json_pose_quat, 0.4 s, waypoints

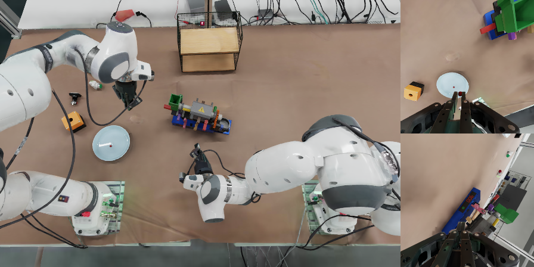R 222 64 85, 90 20 -40, 25 51 82, 0. L 347 340 249, -24 23 -94, -57 -82 -5, 8. Camera -57 34 1055, 33 2 -94, -1 -100 -2
{"right": {"position": [0.222, 0.064, 0.085], "rotation": [0.433, 0.359, 0.755, 0.338], "gripper": 0.000}, "left": {"position": [0.347, 0.340, 0.249], "rotation": [0.075, -0.942, 0.292, 0.149], "gripper": 0.008}}

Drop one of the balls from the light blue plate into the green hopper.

{"right": {"rotation": [0.435, 0.358, 0.754, 0.337]}, "left": {"position": [0.370, 0.251, 0.272], "rotation": [0.057, -0.937, 0.299, 0.168], "gripper": 0.000}}
